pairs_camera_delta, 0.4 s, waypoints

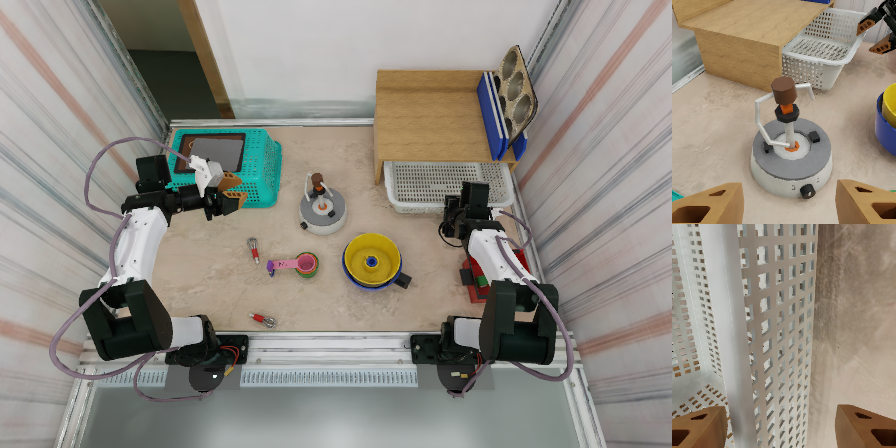R 310 -33 999, 3 -21 98, -2 98 22, 45. L -226 -82 864, 87 -22 44, 43 78 -45, 38. Camera 960, -1 -48 -88

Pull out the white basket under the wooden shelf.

R: position x=-1 y=+48 z=-5 rotation rx=-4.7 ry=-0.7 rz=-0.6 grip=-1 | L: position x=+0 y=+0 z=+0 grip=+1
